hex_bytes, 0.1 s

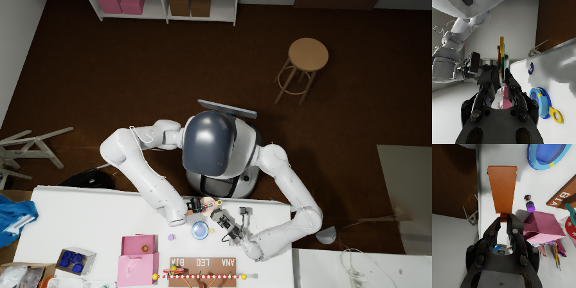R -197 1181 44, -17 98 -1, 24 3 -97, 13. L -9 1212 56, -73 -6 68, -1 100 7, 6. Camera 1340, 0 95 32, 100 0 0

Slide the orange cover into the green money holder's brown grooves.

82A8078007F98007F6FFF800800800800800800FFF
